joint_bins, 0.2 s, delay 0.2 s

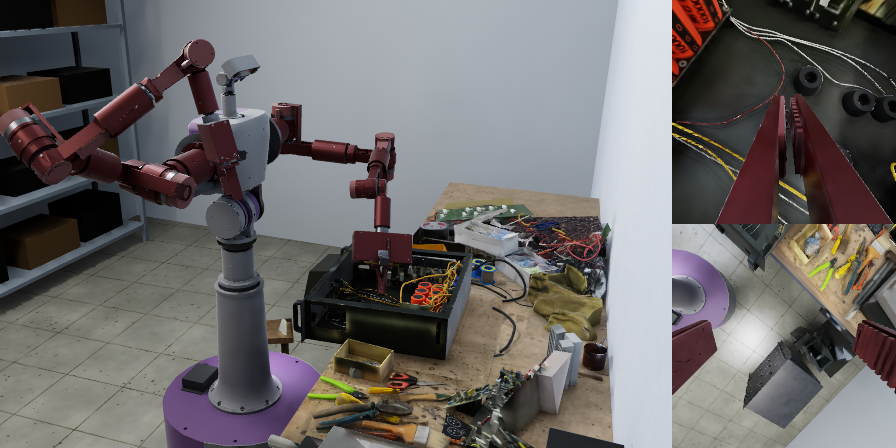R joints 80 26 -27 -108 125 113 2, 262 -470 413, 26 -1 -97, 64 -75 18, 92. L joints 2 90 10 -81 -84 43 -18, 518 -150 67, 17 -59 -79, -92 -39 9, 3. Camera 946 -1676 835, -32 88 -34, 94 34 0

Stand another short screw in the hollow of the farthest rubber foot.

128 128 128 128 128 128 128 253 128 128 128 129 127 128 129 0
